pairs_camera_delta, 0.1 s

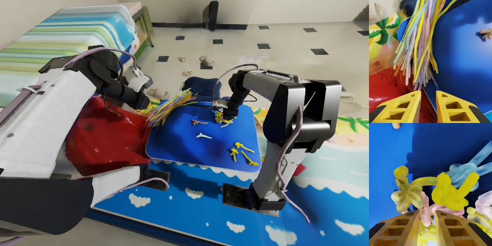R 229 -34 589, -12 59 80, 21 -77 60, 15. L -172 -91 458, 32 9 94, 81 48 -32, 15. Camera 562, -8 -45 -89

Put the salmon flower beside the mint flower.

R: position x=+0 y=+1 z=+2 rotation rx=-0.5 ry=+0.0 rz=+0.0 grip=-1 | L: position x=+0 y=+0 z=+0 rotation rx=+0.1 ry=+0.0 rz=+0.0 grip=+1
